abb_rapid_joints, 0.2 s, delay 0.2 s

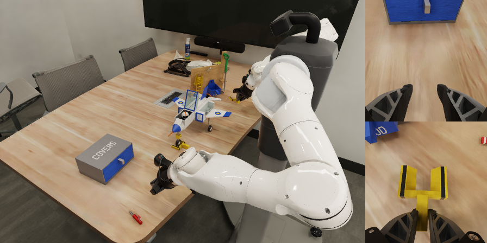R joints -19 11 -25 -128 126 -15 -45, 278 -412 54, 45 -25 -86, -71 -68 -18, 12. L joints 154 -35 -123 -124 -64 26 3, 317 359 77, 67 -16 -72, -13 -99 10, 30. Camera -65 823 744, 42 -71 -56, -86 -51 0
T_ROB_R: MoveAbsJ [-19.4,10.7,-25.0,-127.6,126.3,-14.9,-44.8], vmax, fine, tool0;
T_ROB_R: g_MoveTo 11.7;
T_ROB_L: MoveAbsJ [154.3,-35.1,-123.5,-123.6,-64.3,26.2,3.1], vmax, fine, tool0;
T_ROB_L: g_MoveTo 30.4;

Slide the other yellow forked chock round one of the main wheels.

T_ROB_R: MoveAbsJ [-28.3,11.7,-20.5,-128.8,120.1,-13.5,-38.6], vmax, fine, tool0;
T_ROB_R: g_MoveTo 0.0;
T_ROB_L: MoveAbsJ [159.0,-37.6,-129.3,-116.2,-59.0,20.6,-9.3], vmax, fine, tool0;
T_ROB_L: g_MoveTo 31.0;
